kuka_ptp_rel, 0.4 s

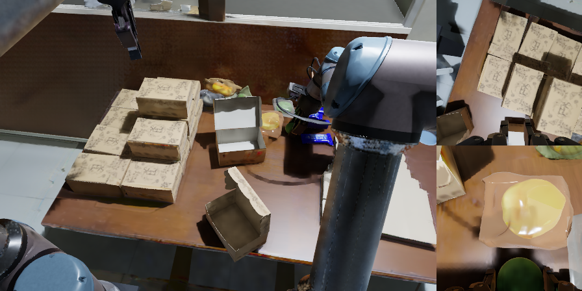R joints 86 -54 92 -127 -73 -269, 669 -148 11, 0 28 -96, 100 -8 -3, 57. L joints 68 -100 85 -78 -92 49, 435 261 423, 2 -6 -100, 94 33 0, 20. Camera -117 -10 764, 66 11 -74, 15 -99 -1

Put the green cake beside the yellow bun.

R: PTP_REL {A1 -0.02, A2 -0.72, A3 0.06, A4 0.70, A5 0.00, A6 -0.02}
R: GRIP(56.8)
L: GRIP(19.7)
